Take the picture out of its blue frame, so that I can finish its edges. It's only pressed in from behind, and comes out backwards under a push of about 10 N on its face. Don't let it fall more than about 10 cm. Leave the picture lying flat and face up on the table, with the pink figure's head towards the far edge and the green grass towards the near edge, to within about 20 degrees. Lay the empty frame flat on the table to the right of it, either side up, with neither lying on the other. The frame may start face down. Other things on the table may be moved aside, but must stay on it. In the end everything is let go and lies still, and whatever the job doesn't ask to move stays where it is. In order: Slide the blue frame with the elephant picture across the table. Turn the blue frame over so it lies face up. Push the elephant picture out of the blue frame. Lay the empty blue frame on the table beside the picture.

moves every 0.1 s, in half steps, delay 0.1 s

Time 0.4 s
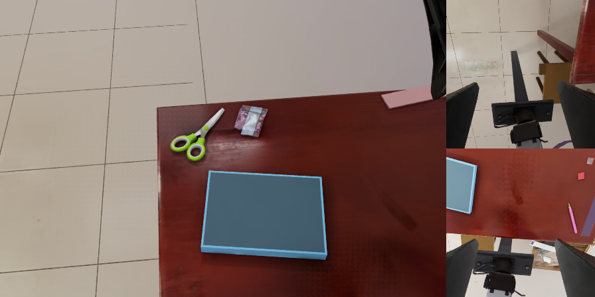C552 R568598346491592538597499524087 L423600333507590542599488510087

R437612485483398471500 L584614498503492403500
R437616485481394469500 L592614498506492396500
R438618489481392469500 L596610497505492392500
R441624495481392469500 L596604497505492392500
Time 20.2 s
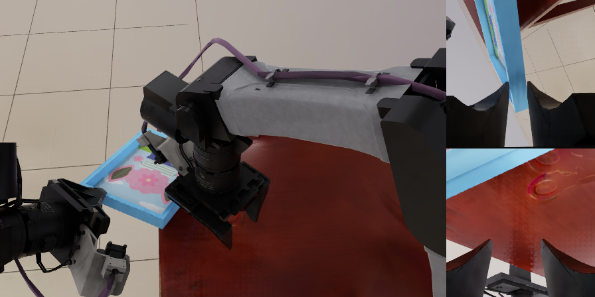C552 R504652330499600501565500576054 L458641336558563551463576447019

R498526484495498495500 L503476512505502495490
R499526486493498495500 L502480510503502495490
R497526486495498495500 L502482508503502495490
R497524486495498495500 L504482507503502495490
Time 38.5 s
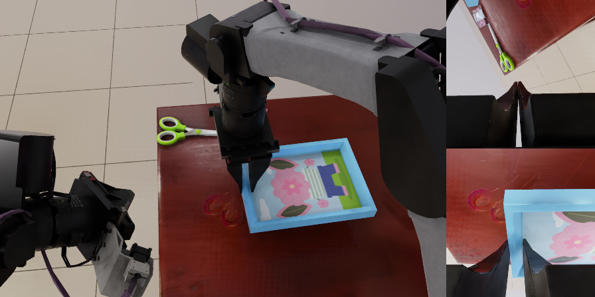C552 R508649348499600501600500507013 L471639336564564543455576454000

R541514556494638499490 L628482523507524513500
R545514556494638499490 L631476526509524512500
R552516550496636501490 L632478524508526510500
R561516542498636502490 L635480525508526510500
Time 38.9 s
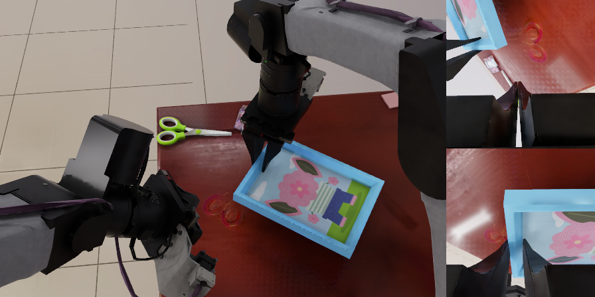C552 R515649358500600501582501442013 L493641335566570528441571462000

R562514531503628505490 L625488526508522508500
R560502530510620506490 L612496524508520507500
R544502523516592507490 L588512526507512503500
R534514513517568504490 L574522527508506500500
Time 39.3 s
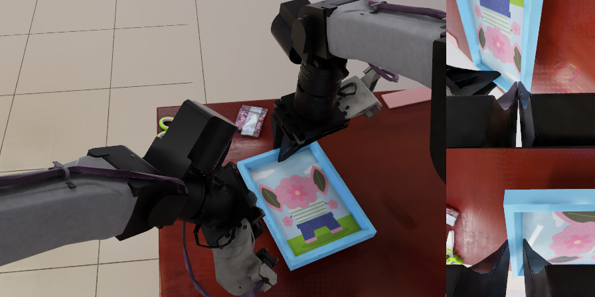C552 R523652364498600505534506406013 L512643337564574519432567471000

R525520501513542501490 L559528526508502498500
R521520495508526498490 L554528523
R518512496503514497490 L544518521
R516506497502510498490 L537508520
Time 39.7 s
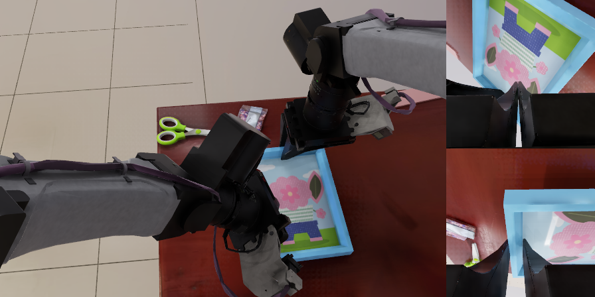C552 R525654366497599513514514402013 L520651339564575519430567473000

R514504497502506498490 L529494518505500497500
R514502497502506498490 L524486517505500495500
R514502497501506496490 L521482514505500495500
R514502497501506496490 L521482514505500495500
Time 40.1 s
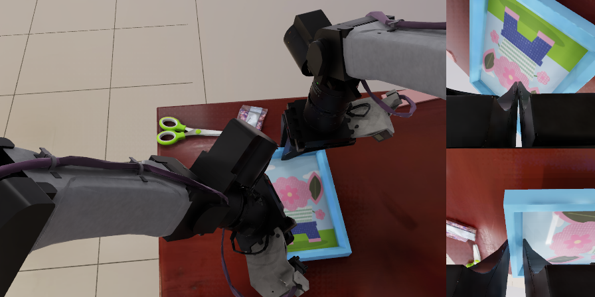C552 R525654366497599514512514402013 L522653340563575519430566473000

R513502495 L521482514505502495500
R511502495 L521482514505502495500
R511502495 L521482514505502495500
R511504495 L521482512505502495500
R511504495 L521484512505502495500
R511504495 L521482512505502495500
R511504493 L521484512505502497500
R511504493 L521482512505502495500
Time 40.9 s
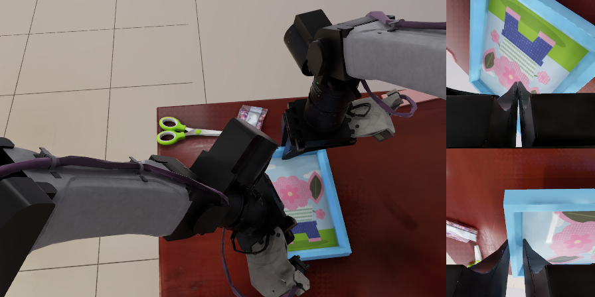C552 R526654366498599514511514402013 L522653340563575519430566473000

R509502496 L521482512505502495500
R508500498 L521484512505502497500
R508500498 L521484512505502497500
R508500498 L521484512505502495500
R506500499 L519484512505502495500
R508500498 L519484512505502497500
R506502499 L519486512505502497500
R506502499 L519484512505502495500
R506502499 L519484512505502497500
R506502499 L519484512505502497500
R506502499 L519484512505502495500
R506502499 L519484512505502497500
R506502499 L519484512505502497500
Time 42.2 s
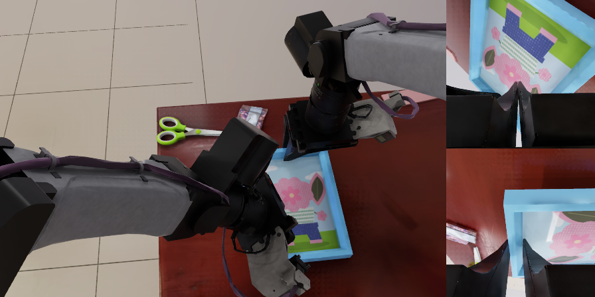C552 R526654365499599514511514402013 L522653340564575519430566473000

L521486512505502497500
L519484512505502495500
L519484512505502495500
L521484512505502495500
L519490512505502497500
L520496514505502497500
L520498514505502497500
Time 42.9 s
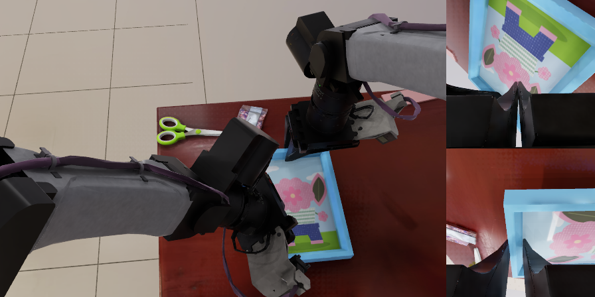C552 R527654365499599514510514402013 L522653340564575520430566473000

L517502513
L517504513
L515504511
L510510510
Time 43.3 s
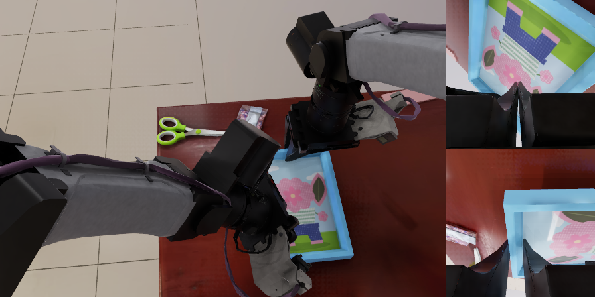C552 R527654365499599515510514402013 L523654341564574520431567473000

L510512510
L508512508
L505516505
L500516502500502502500
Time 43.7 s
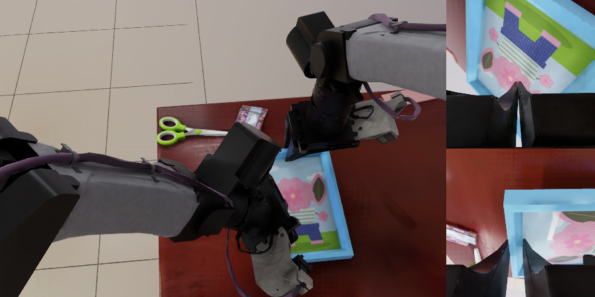C552 R527654365499599515510514402013 L524656342565573521431568474000

L498520500
L497522497499502504500
L497526497499502506500
L497522497499502506500
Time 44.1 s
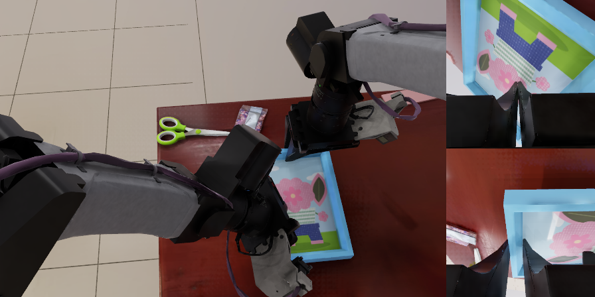C552 R527655365500599515510514402013 L523657341564574520431567473000

L494524499499502506500
L491530498500502508500
L491532496500502508500
L490536494498502511500
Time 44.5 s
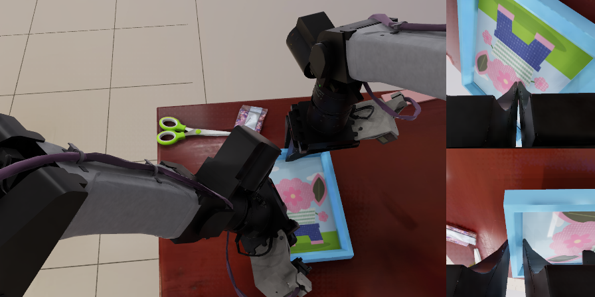C552 R527655365500599515510514402013 L523658341564574520431567474000

L486542493498500511500
L486542493496500511500
L484548491497500513500
L481552490495500515500
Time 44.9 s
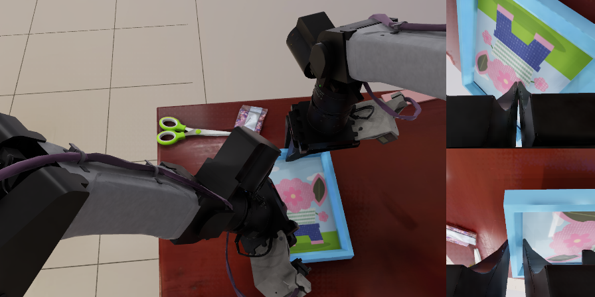C552 R527655365500599515510514402013 L523658342564574520431567474000

L479554488495500515500
L477560489494500518500
L481550488495500515500
L481548488495500513500
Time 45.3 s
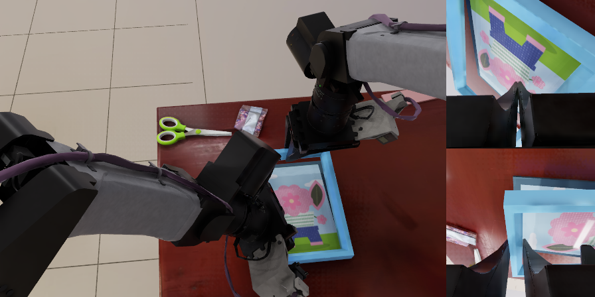C552 R527655365500599515510514402013 L523660341562576520429565475000

L479554486493500516500
L476560485493500516500
L476562485491498516500
L472566484490498519500
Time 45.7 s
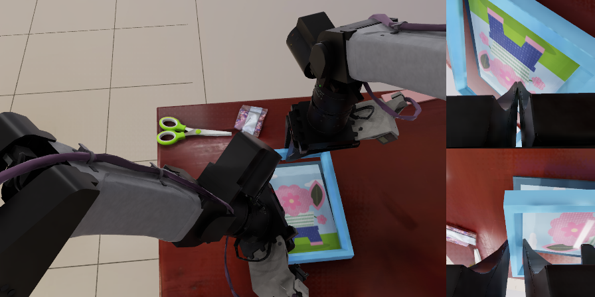C552 R527655365500599515510514402013 L523660341562576520428565476000

L467570483490496519500
L467570483490496519500
L465576479488496521500
L462578476486496521500
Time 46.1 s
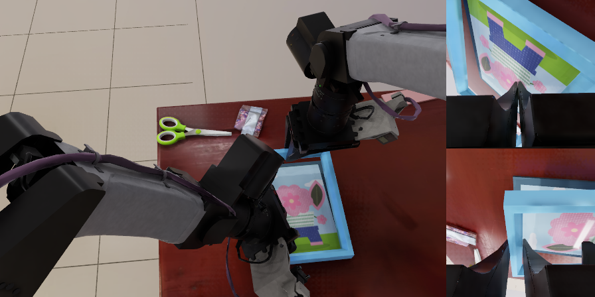C552 R527655365500599515510514402013 L524661341562576521428565478000

L462580476486496521500
L459586474484496522500
L457590473485496524500
L457592471483496524500
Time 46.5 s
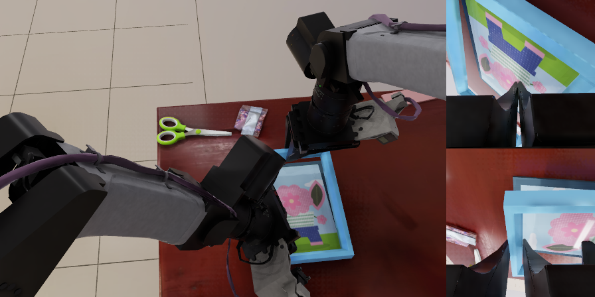C552 R527655365500599515510514402013 L524661341562576521427565479000

L500500500500500500500
hold
L498504498
L497506497
L491492496
L486480493
L473446490
L463420490
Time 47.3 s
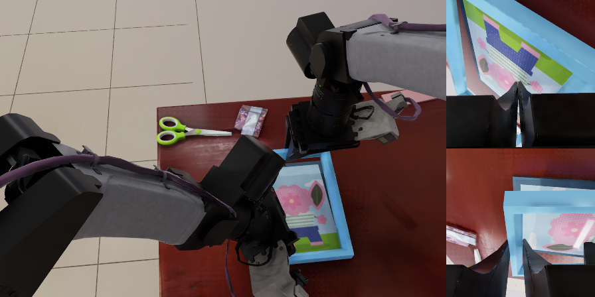C552 R527655365500599514510514402013 L522661340560578520426563478000

R498496500 L445396492505498495540
R498494500 L433388492508500490540
R498478500496500501490 L413404487507492484540
R498462500494500501490 L402420481505486478515
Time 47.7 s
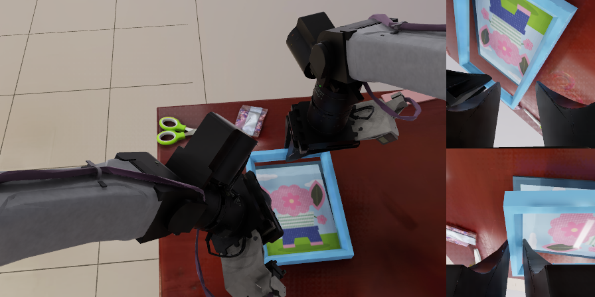C552 R527654365500599514510514401013 L510647337559578521427562473041

R506452507494500501490 L399436477502474471509
R515456511495500503490 L401444477498466464500
R548478514492498502490 L426460480495468466500
R575498516490498502490 L450468487493474471500
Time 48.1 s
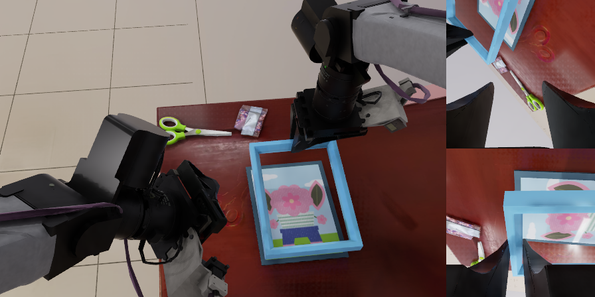C552 R530648365501599511509510401013 L492637333564569533441572464053

R606514515488496503490 L478482493494486481500
R620524512486494503490 L493490497495494489500
R623532510484492503490 L502494498496498493500
R621536508482490502490 L502494500
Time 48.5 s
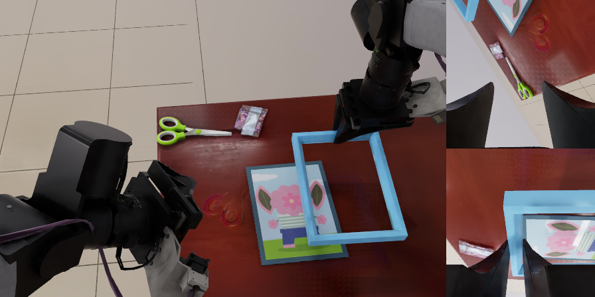C552 R549648369501600507505507400013 L487635332566565538450576457053

R600538508486488503490 L502494500
R584540508489488505490 L502494502
R550546505491488504490 L502494502
R530552504493490504490 L502494502
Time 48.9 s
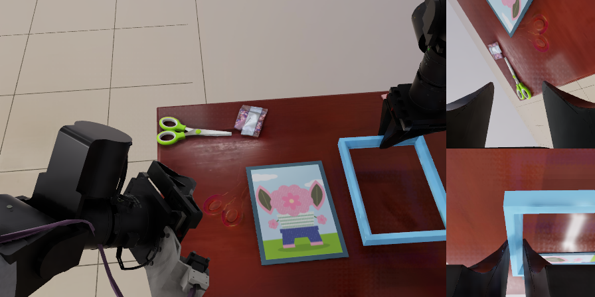C552 R567654370502600500506500400013 L487635332567565537451576456053

R511554504497492505490 L502494502
R508556498495494505490 L502494502
R505554485491496504490 L502494502
R502552479489498505490 L500494502
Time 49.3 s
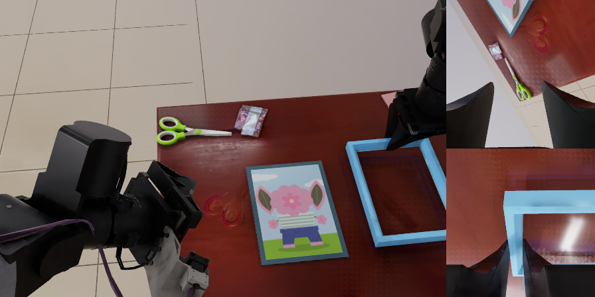C552 R571659373502600502509502400013 L487635332567564537452576456053

R498540482489498505490 L500494502
R498532484491498504490 L500496502
R497530486491500504490 L500496502
R499530486491500504490 L500496502
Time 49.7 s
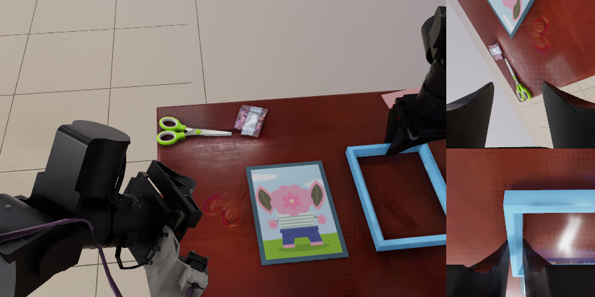C552 R571661372501600501510501400013 L487634332568564537452576456053

R499530486491500504490 L500496502
R499530486490500502490 L500496502
R497530486492500502490 L500496502
R497528486492500502490
R497528486490500502490
R497528486490500502490
R497528486492500502490
R497528486492500502490
R499528486490500502490
R499528486490500502490
R497528486492500502490
R497528486492500502490
R497528486490498502490
R497528486490500502490
R497528486492500502490
R497528486492500502490
R497528486490500502490
R499528486490500502490
R499528486492500502490
R497528486492500502490
R497528486490500502490
R496512491490500502540
R497496497492500502540
R496486501494500501530
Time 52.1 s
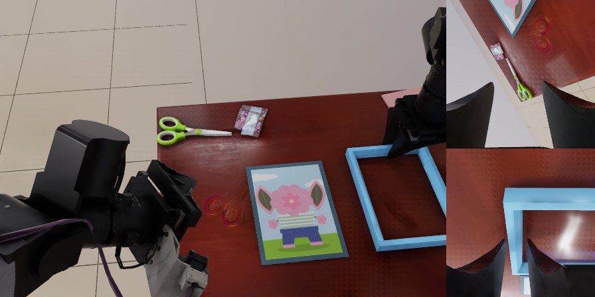C552 R571661372500600501510501400037 L487634332568563537452576456053

R497480505
R497462503
R497442503
R504420509
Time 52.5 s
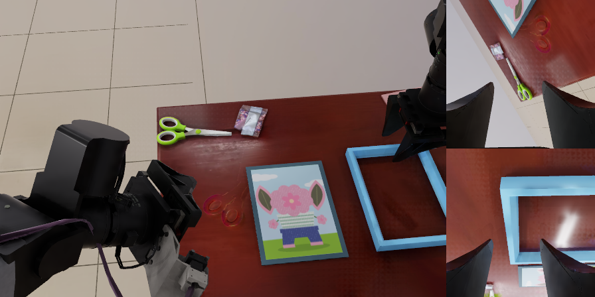C552 R571656371500600497510497400053 L487634332568563537452576456053

R509406512
R515410513506498501500
R521420512506500501500
R516450509
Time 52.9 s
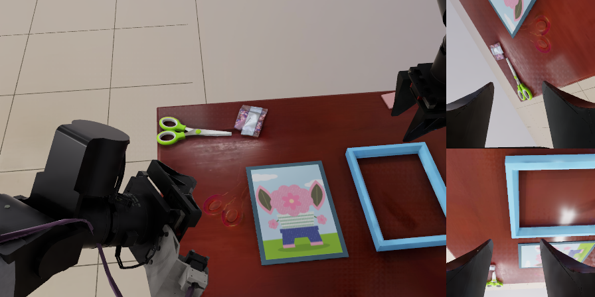C552 R572643372500600496510496401053 L487634332568563537452576456053

R508474507
R500490502
R500492500
R500492500
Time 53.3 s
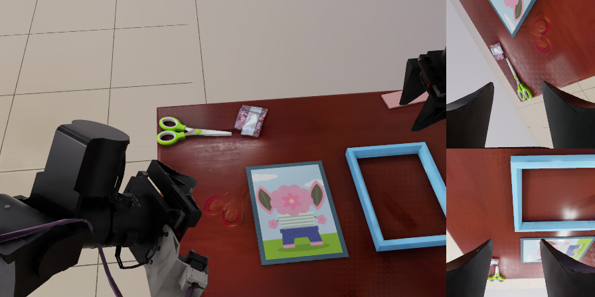C552 R574639373500600498509498400053 L487634332568563537452576456053

R500492500
R500494500
R500492500
R500494502
R500494502
R500494502
R500494502
R500494502
R500496500
R500496500
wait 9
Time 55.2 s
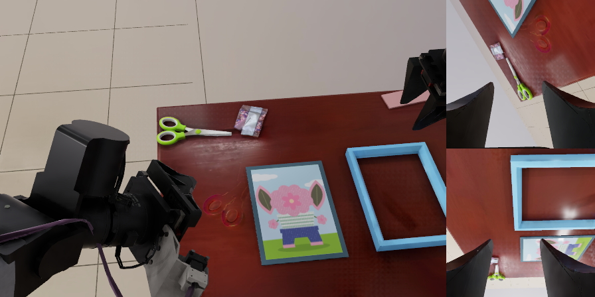C552 R574639373499600498510498400053 L487634332568563537452576456053

hold
hold
hold
hold
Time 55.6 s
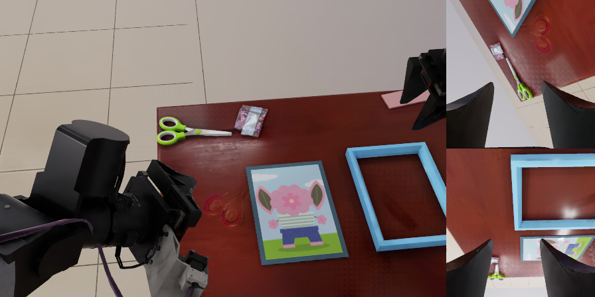C552 R574639373499600498510498400053 L487634332568563537452576456053

hold
hold
hold
hold
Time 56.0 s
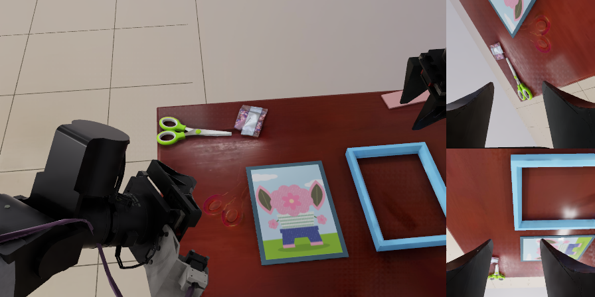C552 R574639373499600498510498400053 L487634332568563537452576456053

hold
